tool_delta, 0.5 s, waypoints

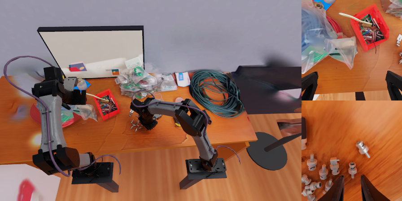R -5 943 436, 1 100 -1, 71 -1 -70, 22. L -361 680 458, -2 90 44, 100 0 4, 90. Camera 977, 1 83 56, 100 -1 0

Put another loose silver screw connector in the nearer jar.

R500500519500500500501 L500500500
